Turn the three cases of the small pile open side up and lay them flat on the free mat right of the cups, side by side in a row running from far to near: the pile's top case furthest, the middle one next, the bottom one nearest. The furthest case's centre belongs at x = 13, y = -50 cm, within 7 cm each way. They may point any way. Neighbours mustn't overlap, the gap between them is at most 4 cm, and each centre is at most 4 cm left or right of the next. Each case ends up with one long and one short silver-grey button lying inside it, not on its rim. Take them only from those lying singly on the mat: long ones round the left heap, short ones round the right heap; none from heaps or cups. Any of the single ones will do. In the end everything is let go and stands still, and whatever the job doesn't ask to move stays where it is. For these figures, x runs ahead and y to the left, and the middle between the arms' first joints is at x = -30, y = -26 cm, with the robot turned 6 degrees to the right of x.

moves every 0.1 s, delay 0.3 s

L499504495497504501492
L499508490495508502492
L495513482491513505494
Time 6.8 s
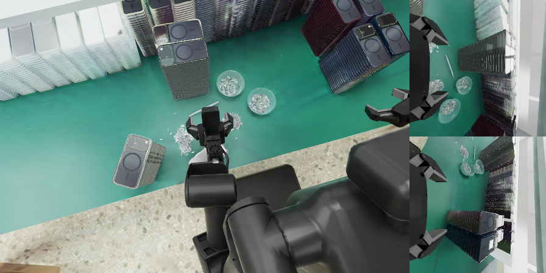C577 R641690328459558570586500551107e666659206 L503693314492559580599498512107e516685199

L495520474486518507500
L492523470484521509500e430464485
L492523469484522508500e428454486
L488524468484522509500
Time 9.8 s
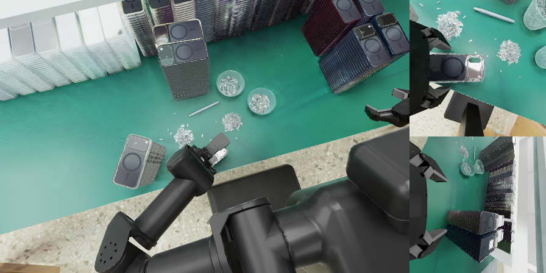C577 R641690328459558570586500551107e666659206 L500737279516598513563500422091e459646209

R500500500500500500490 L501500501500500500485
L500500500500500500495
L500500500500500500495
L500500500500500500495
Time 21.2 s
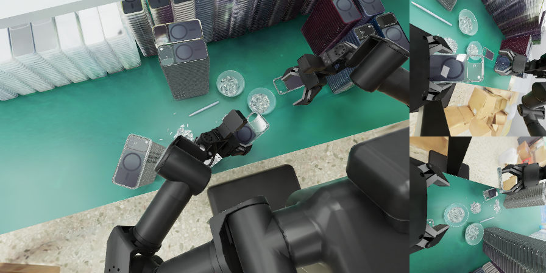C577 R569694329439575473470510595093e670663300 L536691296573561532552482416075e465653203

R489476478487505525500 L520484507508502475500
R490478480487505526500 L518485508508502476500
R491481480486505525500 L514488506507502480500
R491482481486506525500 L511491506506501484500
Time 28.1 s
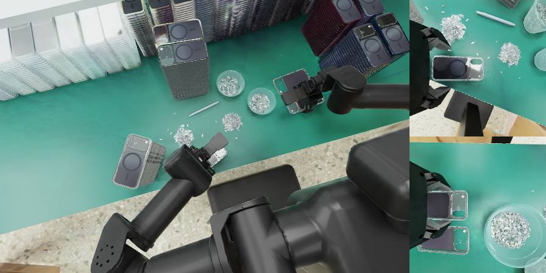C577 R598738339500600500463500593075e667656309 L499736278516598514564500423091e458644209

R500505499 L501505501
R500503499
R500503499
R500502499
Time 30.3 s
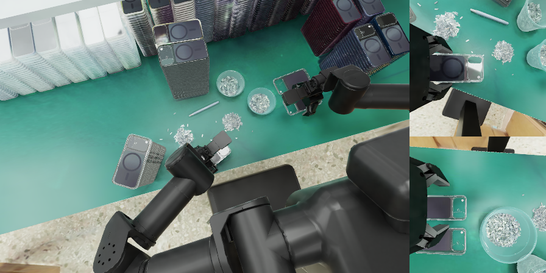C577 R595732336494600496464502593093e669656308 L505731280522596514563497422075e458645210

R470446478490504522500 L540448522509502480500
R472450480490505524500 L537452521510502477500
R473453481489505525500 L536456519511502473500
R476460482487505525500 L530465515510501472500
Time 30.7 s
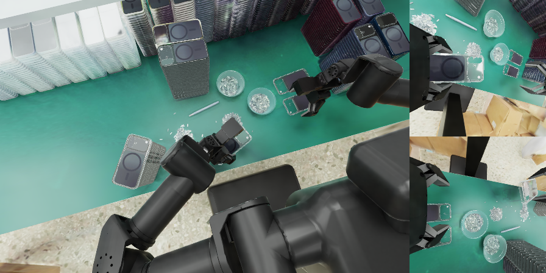C577 R581707325461590481468506594093e675657302 L524706290549584523559488420075e459647207

R478464484487505525500 L527471513510501473500
R481470486487505525500 L524476511509501473500
R483473487487505525500 L523478510509501472500
R486479489487506525500e487529453 L520482509508501474500
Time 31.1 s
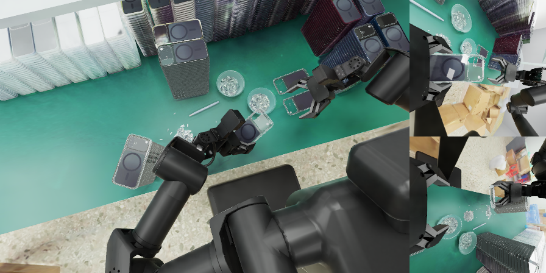C577 R571691318434569471470511595093e676664292 L537691296576557532550481415075e464652202

R486481490487506525500e482527452 L518485508508501476500
R486482488485505524500 L514487507507501480500
R487482489486504524500 L512490505505501484500
R483482489488504523500 L508492504504501489500
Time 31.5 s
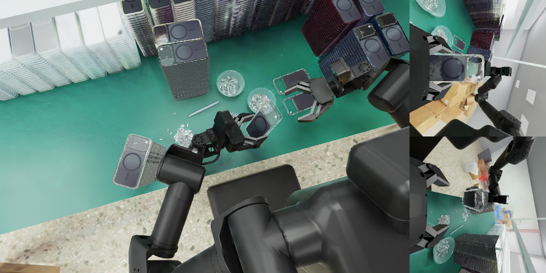C577 R563679312412534467471516594093e673675276 L546681300592519535539475411075e475663198

R479484488488504521500 L506495503503501493500
R474488488491502514500 L503497502501500497500
R471492488495501507500
R478493492499501503500
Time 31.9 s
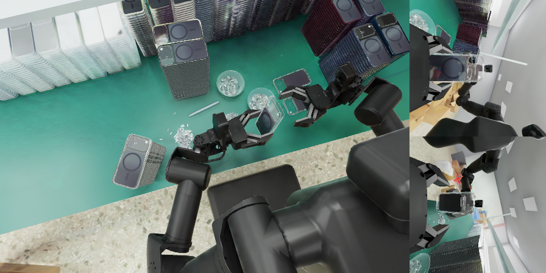C577 R557670308405496469469523592093e664683260 L550677302594498534532474409075e483671199

R485495495
R493497498e502500507
R497498499e504499507
hold
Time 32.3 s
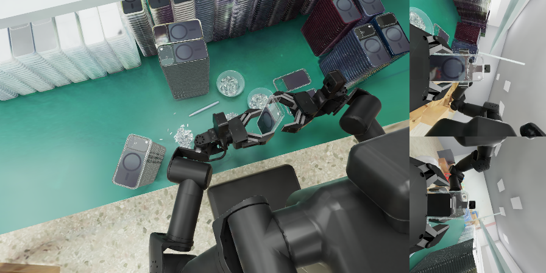C577 R547668304405485472469526592093e656686255 L551677302594496534532474409075e484672199

hold
hold
hold
hold
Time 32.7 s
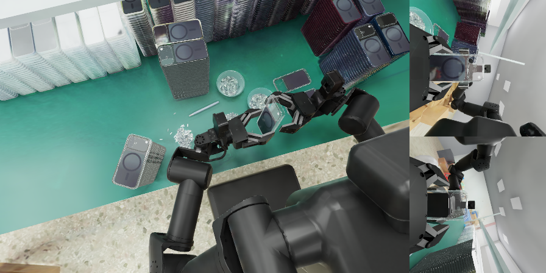C577 R546667303405485472469525592093e656686257 L551677302594496534532474409075e484672199

hold
R500500500499499500475
R500500500500500500475
R500500500500500500483
R500500500500500500494
R500500500500500500494
R500500500500500500494
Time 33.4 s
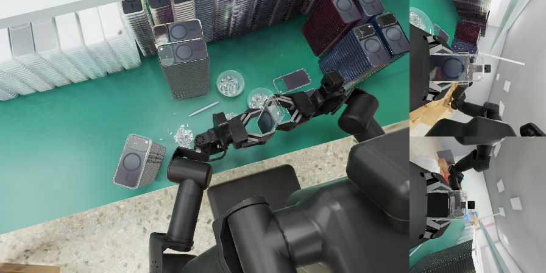C577 R546667303405484471468526591075e656686257 L551677302594496534532474409075e484672199

R500500500500500500504
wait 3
L500500500500500500516
L500500500500500500516
L500501500500500500512
hold
hold
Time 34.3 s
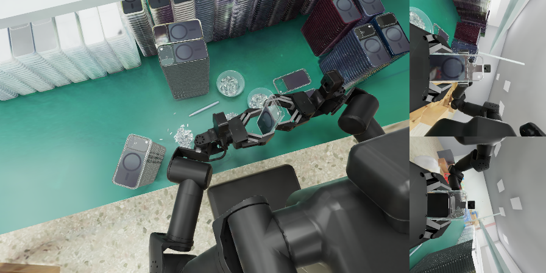C577 R546667304405484472468525591075e656686257 L551677302594496534532474409083e484672199

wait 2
R510502502 L492501498499499501500
R519504505500500499500 L485501497498499503500
R530513509505499490500 L484505498493497510500
R536519510510497482500 L486510499488495516500
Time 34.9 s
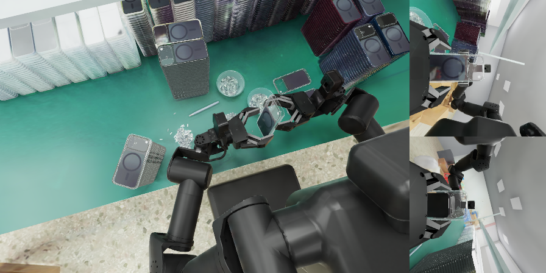C577 R546667303406484471468525591075e657685257 L550677302594496534532474409090e483671199

R531520509513497477500 L487511499487494519500
R523519506513496475500 L487512499487494520500
R520518505514496476500 L488512499486494520500
R519518505514496476500 L487511501486494520500
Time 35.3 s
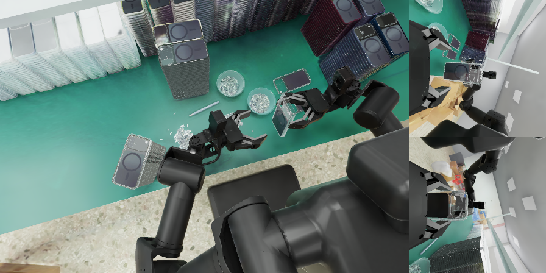C577 R560675307406509468470523593075e669679264 L543682302589521540545468417090e475664198

R519520503513495476500 L486511502487495520500
R520521504514495476500 L484512503488495520500
R523525504513495475500 L483515503488495520500
R524528504513495475500 L481517504487494520500e502516549
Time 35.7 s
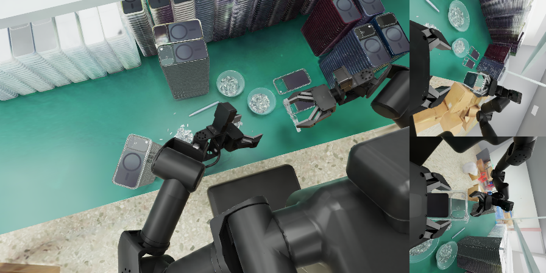C577 R567683308416544467472517595075e678672275 L539688301577550540560465429090e468659204

R528534505513495476500 L477521506487494520500
R531538504513494476500 L474524508488495519500
R534545504512495476500 L470530507487494518500
R535549504511495477500 L463538504485493520500e481470533
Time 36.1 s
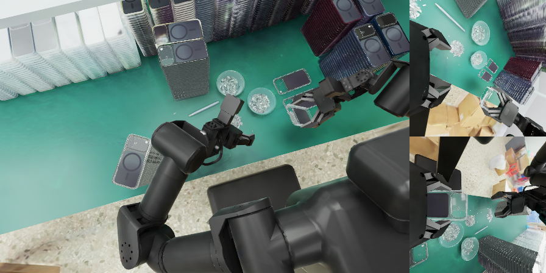C577 R579697311444579476471508595075e682660290 L529698301549582531578474444090e466661223

R538552504509496478500 L462542503486494518500e487475529
R538552505509496479500 L460543503487495517500
R535549505508497481500 L465538503489496514500
R530545502507497483500 L471533502491496511500
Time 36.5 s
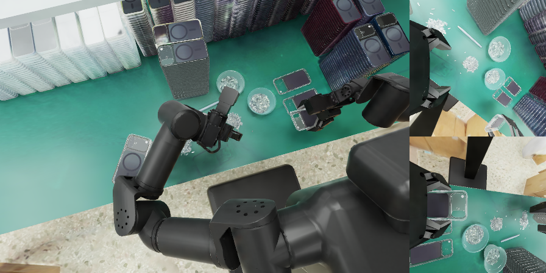C577 R594717314475596489467502594075e682654298 L515713303523596517589486456090e464657237

R519538501504498489500 L476526502493497509500e500492516
R509533500502498494500 L481521502494498507500e498490515
R504523501 L484513502496498506500
R501517497e498510492 L490509501498499503500
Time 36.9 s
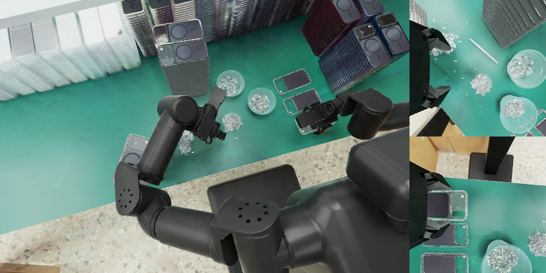C577 R606736316498600499464500593075e679655301 L503727304506600504592496462090e464656245

R500508499e499507494 L496504501
R499503498 Le497494503
Le497494502
L498499500
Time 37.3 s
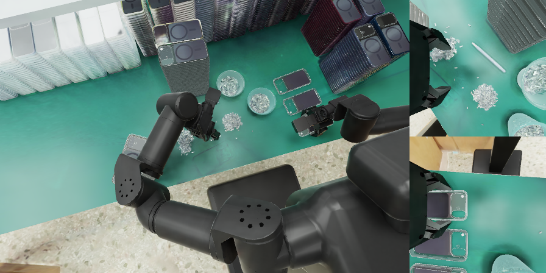C577 R607742316500600501462499593075e677658300 L498731305500600501593500464090e464654248

hold
hold
hold
hold
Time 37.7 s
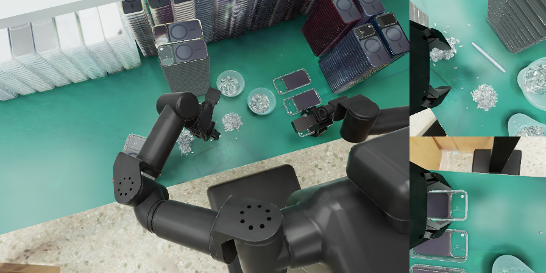C577 R607742316500600501463499593075e677658300 L498731305500600500593500463090e464653248

R499501499499500500514
R499501499499500500511
R499500500500500500508
hold
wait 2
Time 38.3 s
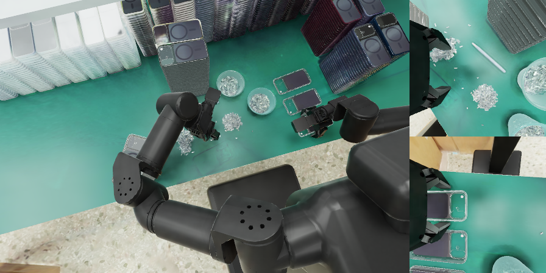C577 R607743316500600500463500593085e677658300 L498731305500600500593500463090e463653248

hold
R498490499
R495480499
R474471499500493501500
R456468497501486501500
R441472497502481501500
R438478496501479500500
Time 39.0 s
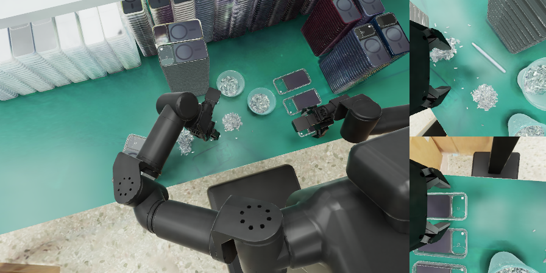C577 R605737315501600499462501592085e674657303 L498731305500600500593500463090e463653248

R436484497501478500500e446501523
R435489498501478501500e446502515
R441499495501481501500
R445504498502483500500
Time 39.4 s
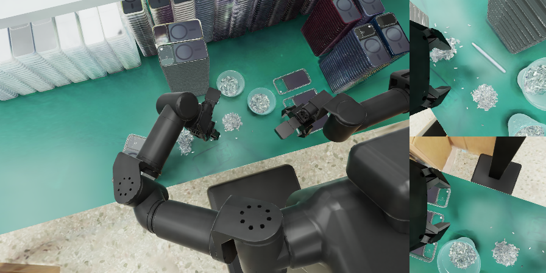C577 R581727312500600499438501579085e656656315 L498731305500600500593500463090e463653248

R457511497500486499500
R466513499500489500500
R478510501501494500500
R486506500501496500500
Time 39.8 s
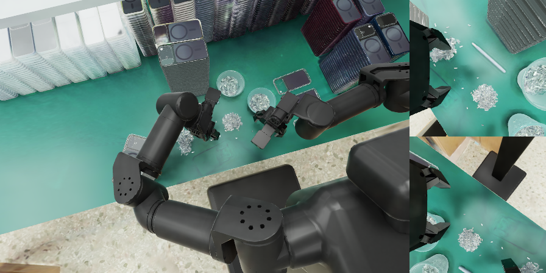C577 R557727309500600499419500558085e636657319 L498731305500600500593500463090e463653248

R494504500
R499502500
hold
hold
